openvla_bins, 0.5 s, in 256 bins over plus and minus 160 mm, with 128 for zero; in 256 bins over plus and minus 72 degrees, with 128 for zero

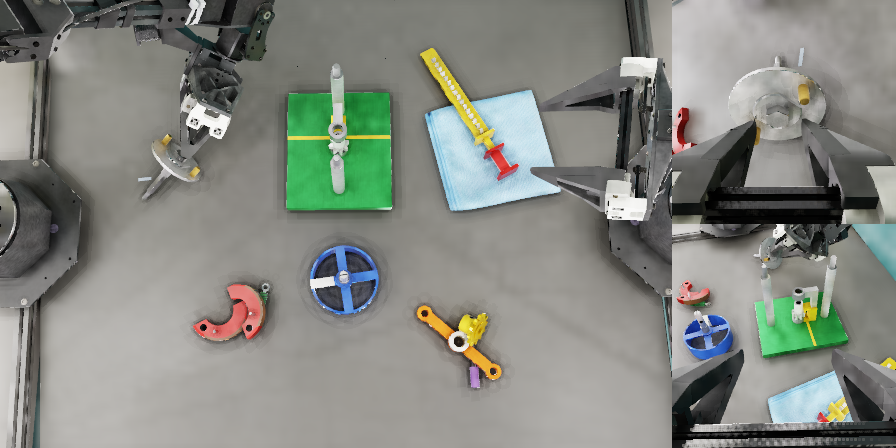R 218 -88 601, -91 -8 41, 17 -97 19, 62. L -204 -111 796, -52 74 44, -19 -60 78, 32. Camera 805, -3 -20 -98

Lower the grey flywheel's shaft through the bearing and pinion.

128 128 128 128 128 128 252 127 129 130 128 128 128 125
